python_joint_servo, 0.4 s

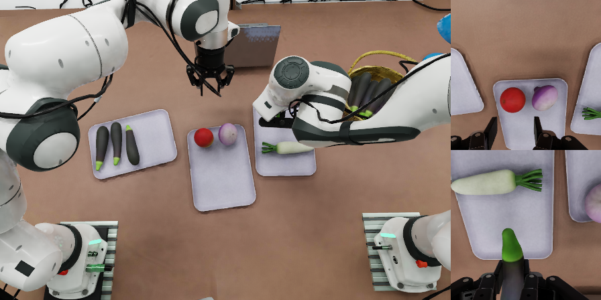R joints 28 9 20 -128 -32 139 -102, 410 -134 168, 26 -10 -96, 9 99 -8, 28. L joints -32 32 -11 -83 -5 97 -44, 446 85 209, -32 6 -95, 1 -100 -7, 49. Camera -28 45 1025, 32 0 -95, -2 -100 0
right.servo_j([0.494, 0.161, 0.356, -2.233, -0.558, 2.432, -1.788])
right.gripper.move(0.028)
left.servo_j([-0.552, 0.558, -0.186, -1.445, -0.085, 1.687, -0.760])
left.gripper.move(0.049)

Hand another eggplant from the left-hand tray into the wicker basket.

right.servo_j([0.441, 0.024, 0.326, -2.383, -0.484, 2.458, -1.799])
right.gripper.move(0.000)
left.servo_j([-0.503, 0.456, -0.175, -1.626, -0.106, 1.799, -0.716])
left.gripper.move(0.050)
